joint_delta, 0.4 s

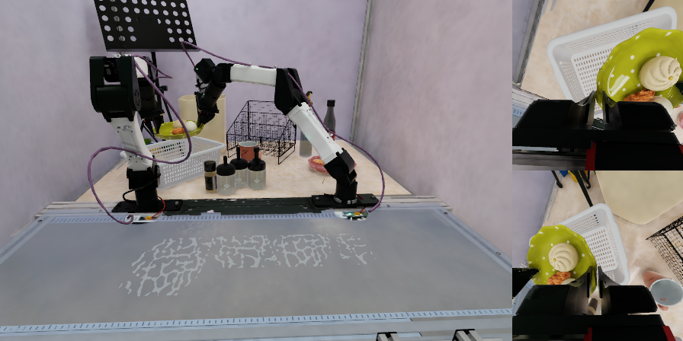R joints 56 133 138 -50 10 29, 343 179 193, 52 49 -70, 46 -85 -25, 9. L joints 5 60 62 -58 -7 -26, 240 332 186, 52 16 -84, 50 -85 15, 11. Camera -816 3 429, 93 -3 -36, -4 -100 -1

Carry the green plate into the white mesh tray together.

R501512465545494499491 L526496444550512518489
